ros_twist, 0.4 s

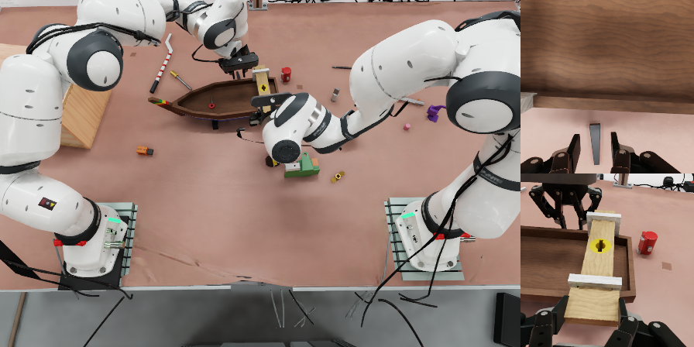R 369 -28 113, 76 9 -64, 13 -99 2, 57. L 575 77 51, 0 0 -100, -21 98 0, 37. Camera -225 8 1027, 37 -1 -93, -2 -100 0

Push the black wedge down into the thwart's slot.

right_twist: {linear: {x: 0.000, y: 0.000, z: 0.000}, angular: {x: 0.00, y: 0.00, z: 0.00}}
right_gripper: {position: 0.017}
left_twist: {linear: {x: -0.001, y: 0.000, z: -0.002}, angular: {x: 0.00, y: 0.01, z: 0.00}}
left_gripper: {position: 0.037}
